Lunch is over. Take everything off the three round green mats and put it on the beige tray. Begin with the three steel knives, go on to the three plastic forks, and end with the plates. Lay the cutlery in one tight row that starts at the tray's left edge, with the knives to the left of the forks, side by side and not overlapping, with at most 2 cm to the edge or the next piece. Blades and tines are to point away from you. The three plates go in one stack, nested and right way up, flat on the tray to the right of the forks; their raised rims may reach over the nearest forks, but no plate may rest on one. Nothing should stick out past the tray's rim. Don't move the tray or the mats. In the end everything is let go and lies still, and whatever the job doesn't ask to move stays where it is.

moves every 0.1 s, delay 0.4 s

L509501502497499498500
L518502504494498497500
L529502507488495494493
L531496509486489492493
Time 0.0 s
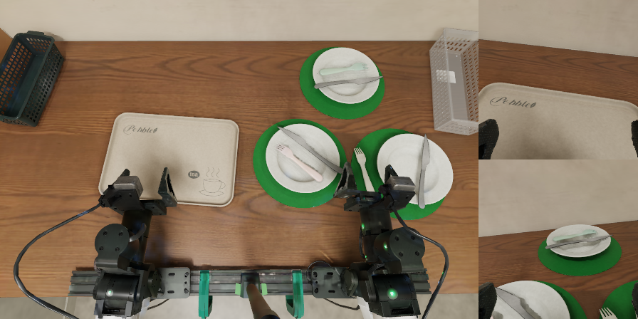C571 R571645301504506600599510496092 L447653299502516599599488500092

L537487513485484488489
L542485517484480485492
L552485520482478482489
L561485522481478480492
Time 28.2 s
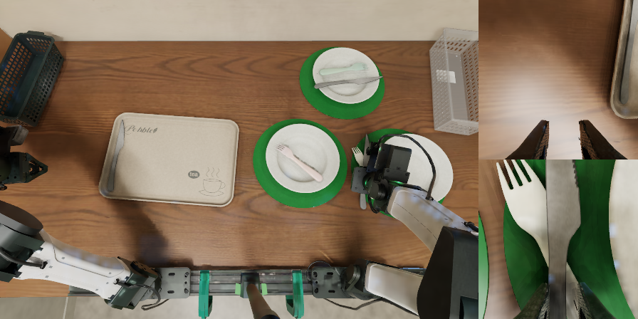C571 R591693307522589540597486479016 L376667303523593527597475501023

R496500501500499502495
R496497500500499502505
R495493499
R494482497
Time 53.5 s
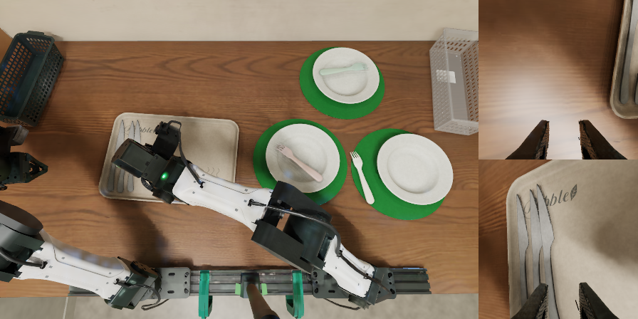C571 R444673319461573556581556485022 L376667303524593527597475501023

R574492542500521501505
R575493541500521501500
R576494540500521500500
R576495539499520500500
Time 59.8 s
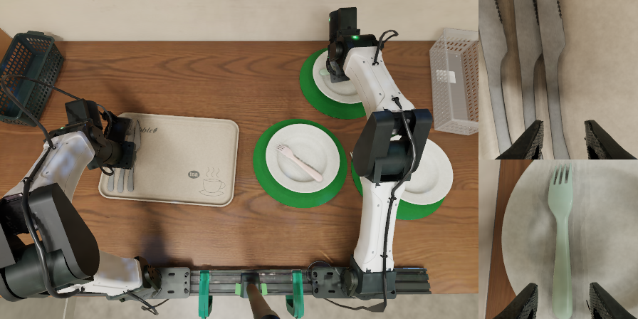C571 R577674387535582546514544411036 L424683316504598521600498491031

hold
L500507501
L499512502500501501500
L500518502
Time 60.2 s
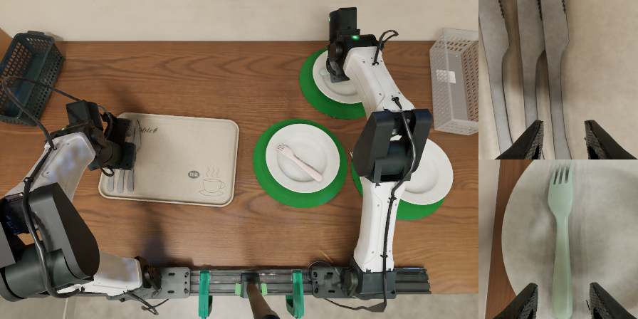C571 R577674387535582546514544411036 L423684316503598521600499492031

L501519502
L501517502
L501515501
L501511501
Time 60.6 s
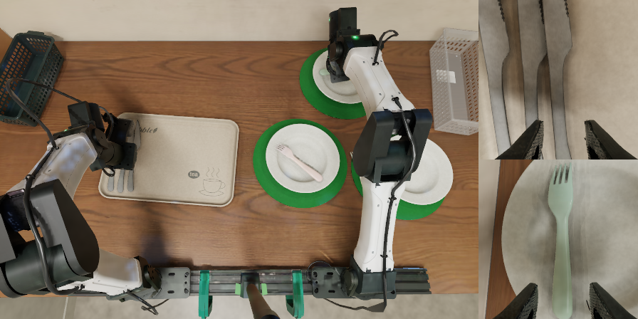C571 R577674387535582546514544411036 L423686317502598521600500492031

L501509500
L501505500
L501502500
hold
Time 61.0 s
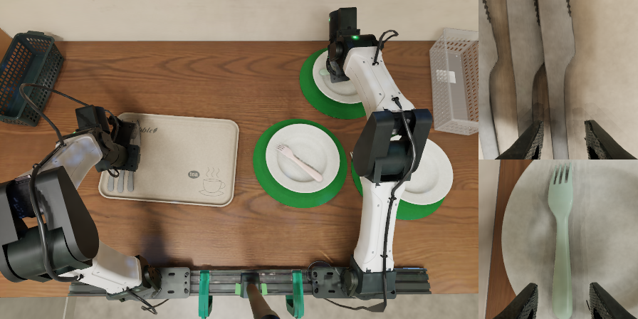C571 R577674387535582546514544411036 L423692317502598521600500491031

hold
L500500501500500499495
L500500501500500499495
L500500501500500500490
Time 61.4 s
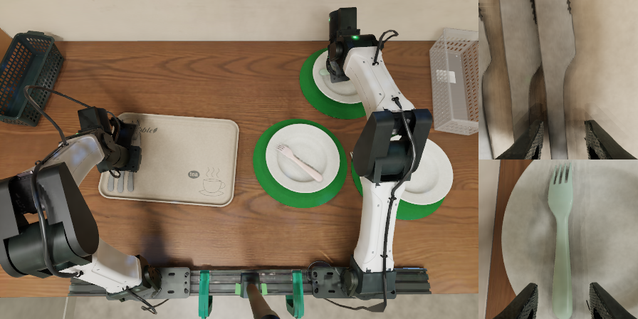C571 R577674387535582546514544411036 L423694317502598521600500491031

L500500501500500500490
L501500501500500499490
L501500501500500499491
L502500501500500499492
L502500501500500499493
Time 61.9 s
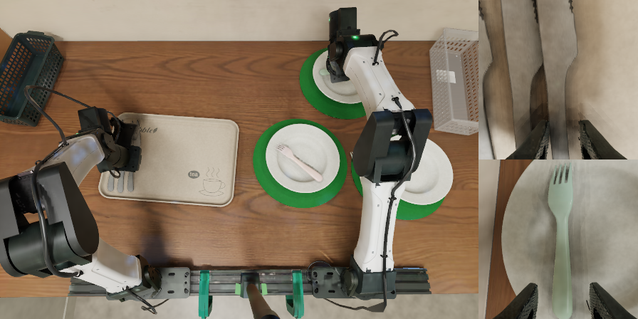C571 R577674387535582546514544411036 L423694317501598520600501492021

L502500501500500499495
L502500501500500499495
L501500501500500499514
L501500501500500499508
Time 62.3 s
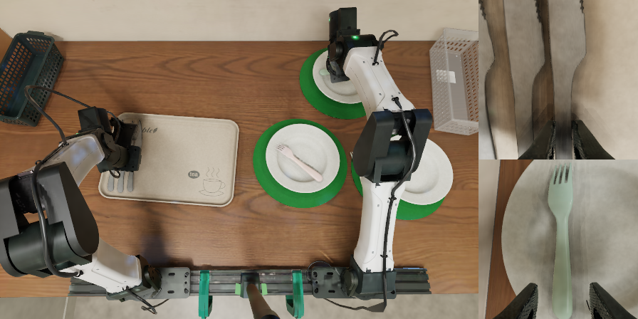C571 R577674387535582546514544411036 L422694317501598520600501492014

hold
L497500501
L498500501
L498500501
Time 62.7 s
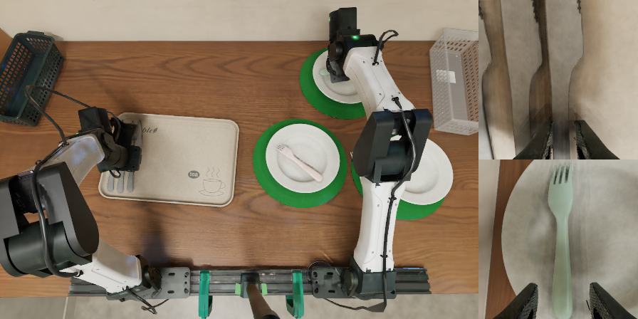C571 R577674387535582546514544411036 L423694317502598520600500492021

L498500501
L497493503503500501500
L496487506505500502500
L496479509507500503500
L496471511510500504500
L494463514513500504500
L494459514514500505500
L489457507510499501500
L483453500506498497500
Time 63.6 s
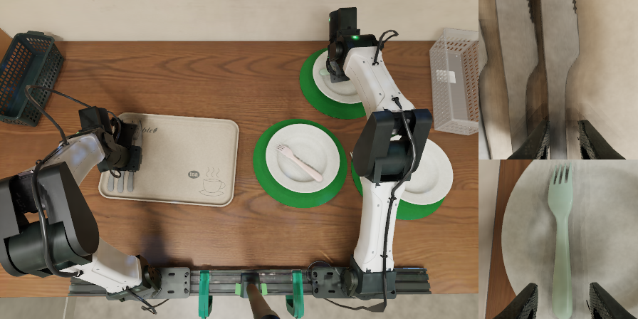C571 R577674387535582546514544411036 L423693318502598521600500491022

L461452492504498493500
L443451489505498491500
L430459484506500491500
L428470483505502490500
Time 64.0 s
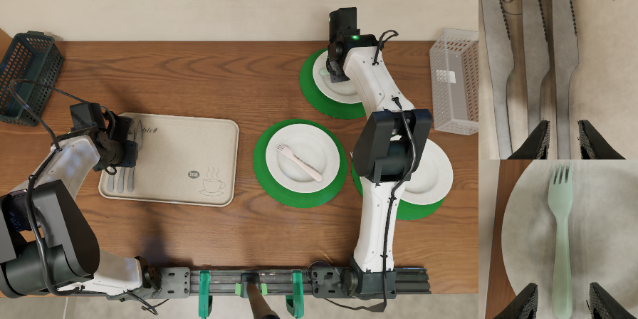C571 R577674387535582546514544411036 L422685319501597526600501493022

L432481481504504490500
L434485482504505491500
L446485488506506494500
L456486492506506497500
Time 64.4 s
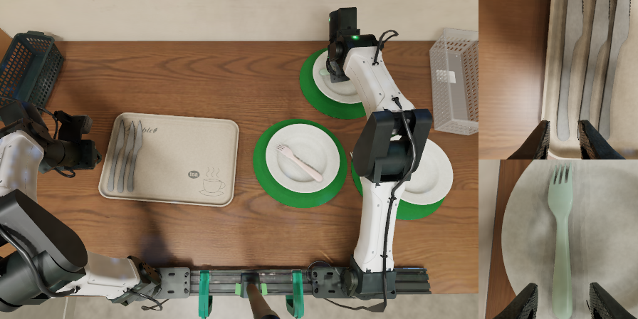C571 R577674387535582546514544411036 L399672310512596524599486505022

L477488497506506499500
L489490501506506501500
L497491502505505501500
L498492502504503501500
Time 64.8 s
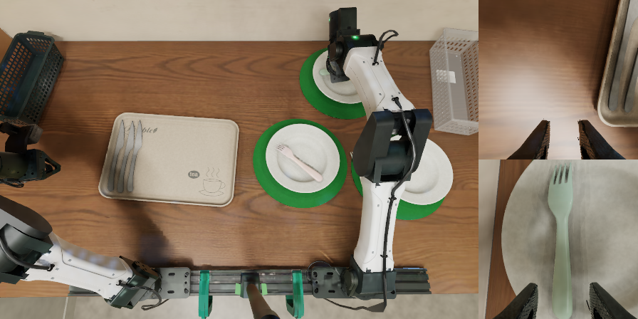C571 R577674387535582546514544411036 L380670304523594523596474507022

L498493501503502501500
L498493501503501501500
L498493500
L498494500
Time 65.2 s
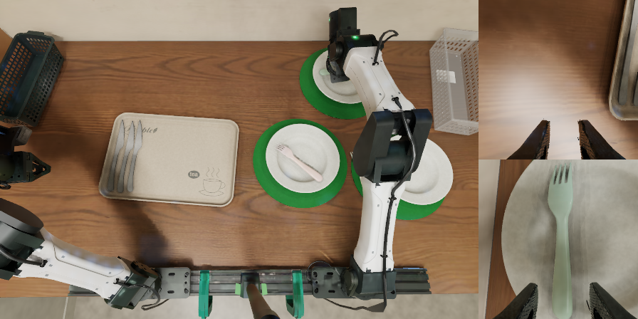C571 R577674387535582546514544411036 L377669304524594525597474503022

L499495500
L500496500
L500496500
L500496500
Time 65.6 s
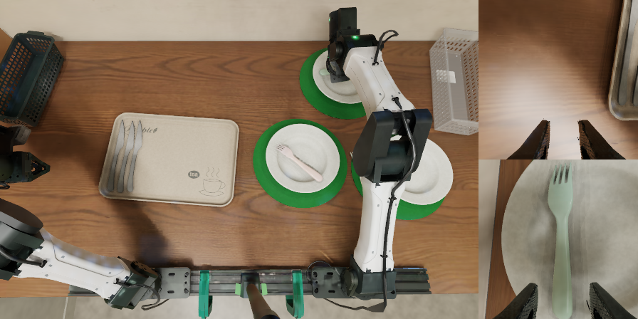C571 R577674387535582546514544411036 L377668304525593526597474501022

L500496500
L500497500
L500497500
L500497500
L500498500
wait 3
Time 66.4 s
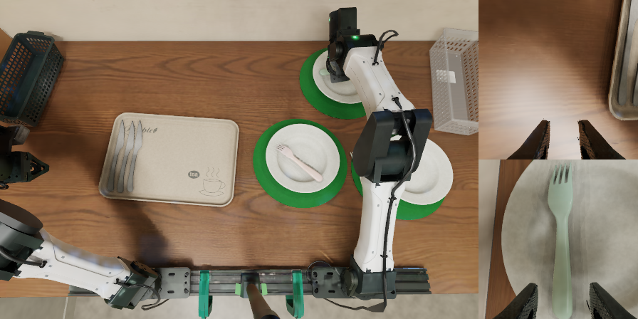C571 R577674387535582546514544411036 L377668304525593527597474501022

R504508506
R508517511500501500500
R511524516
R515523519
R515512519504501500500
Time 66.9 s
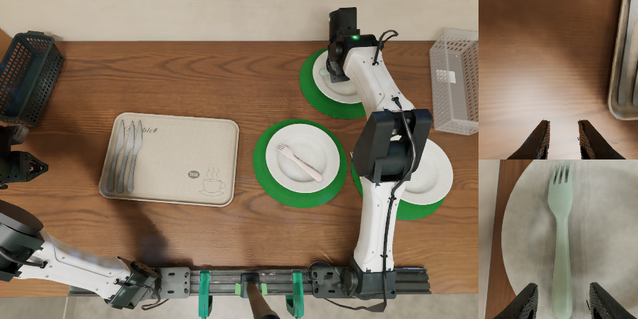C571 R577674387535582546514544411036 L377667304524593527597475501022

R513504518504500499500
R509498516504499499500
R507500513503499499500
R506497510
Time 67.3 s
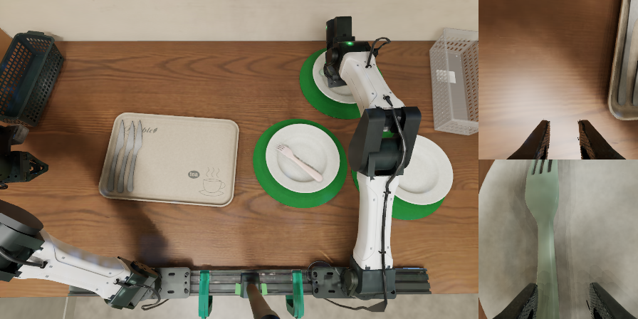C571 R580686390535583543512541410036 L377667304524593527597475501022

R506493509503499499500
R505490509503499499500
R505490509503499499500
R505491508503499499500
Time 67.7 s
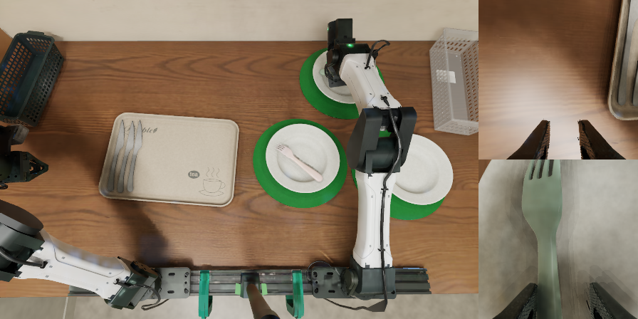C571 R581689392536583543512542410036 L377667304524593527597475501022

R505493506
R505494504
R503495504
R501497503
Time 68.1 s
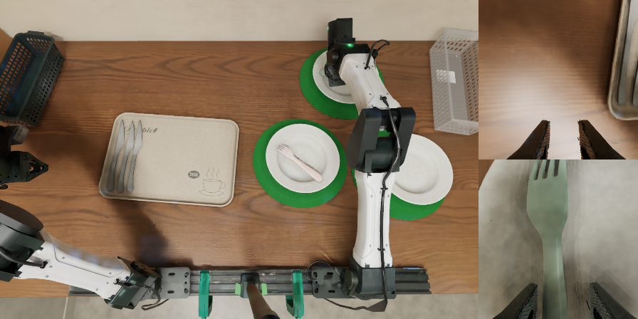C571 R581688393536582544512543410036 L377667304524593527597475501022

R499498502
hold
hold
hold
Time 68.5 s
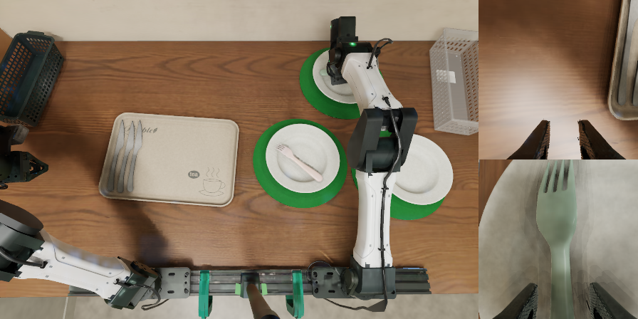C571 R583686394536582545513544411036 L377667304524593527597475501022

R499501500500500500495
R499501500500500500495
R499501499500500500490
R499501499499500500490
R499501499499500500490
R499501499499500500490
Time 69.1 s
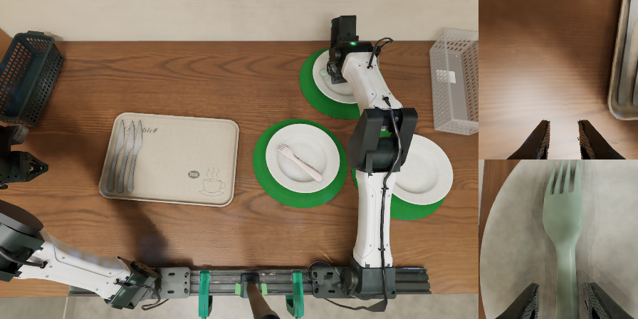C571 R583686394536581546513544411032 L377667304524593527597475501022

R499500499500500500490
R499499499500500500492
R500499499500500500493
R500499499500500500495
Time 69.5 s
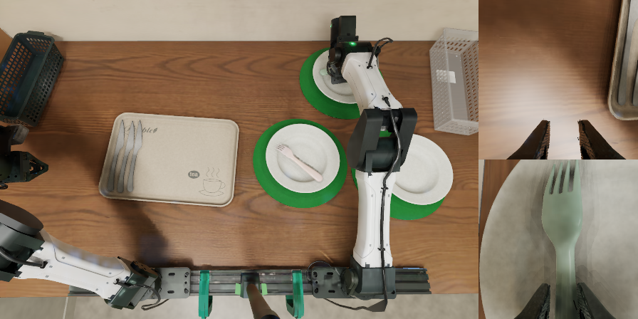C571 R583686394536581546513544411018 L377667304524593527597475501022

R500499499500500500495
R500495500501500500505
R500491500
R500480502503500500500
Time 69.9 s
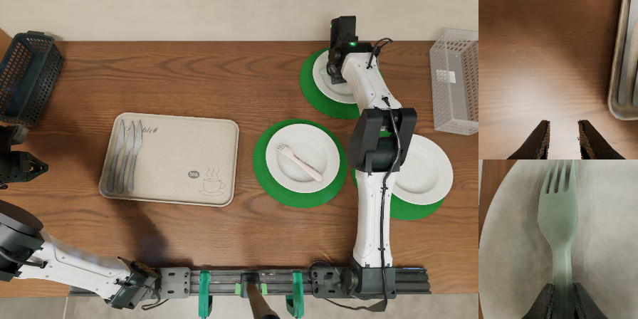C571 R583687394536581546513544411014 L377667304524593527597475501022

R500469503505500501500
R491460497505496500500
R482451491505493500500
R464447480506488500500
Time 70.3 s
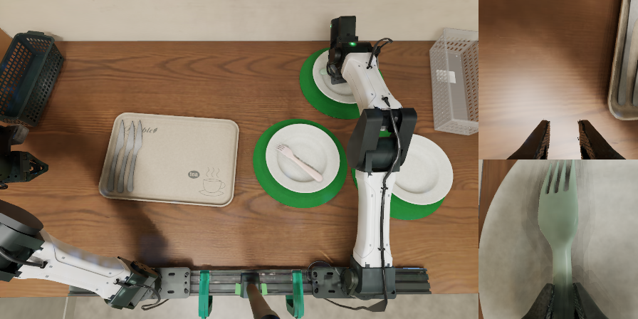C571 R583687394536581546513544411014 L377667304524593527597475501022

R443447475506484500500
R426458467504480500500
R419470465503479500500
R422480462502480500500
R425484462502482500500
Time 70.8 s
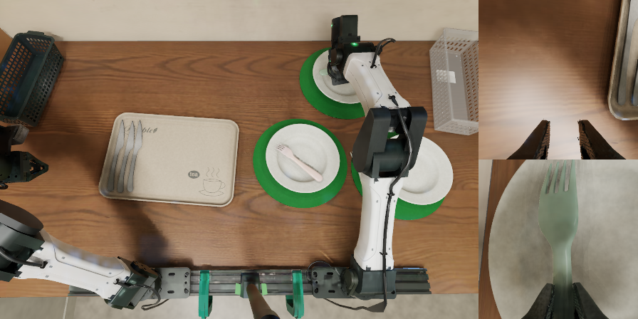C571 R578680389533581549518545413014 L377667304524593527597475501022

R427483462503483500500
R427480463503483501500
R427479463503483500500
R428479463504483501500
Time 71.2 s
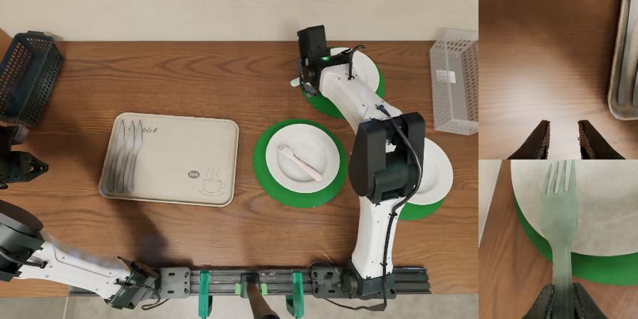C571 R552675378522580555537546419014 L377667304524593527597475501022

R428481462504483501500
R429482462504484501500
R430482463504485501500
R431481463504485501500
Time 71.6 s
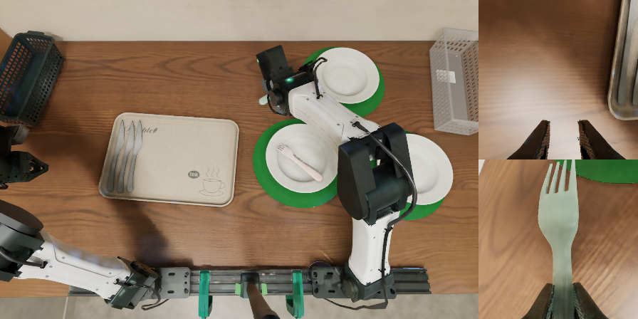C571 R523674364509581558555545429014 L377667304524593527597475501022

R431481464504485501500
R430480466504486501500
R427481468504486501500
R426490468503486500500
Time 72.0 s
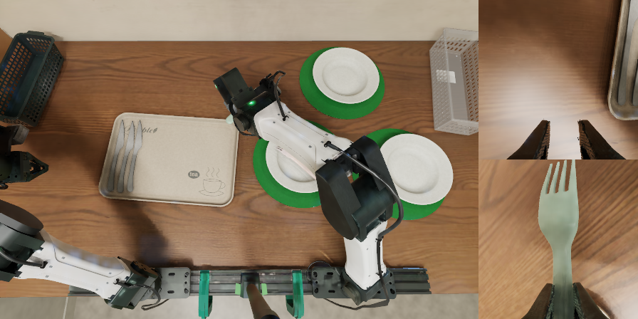C571 R501674352498581559567544441014 L377667304524593527597475501022

R428499466501486499500
R429500466501486499500
R428499467502485500500
R426500467502483500500
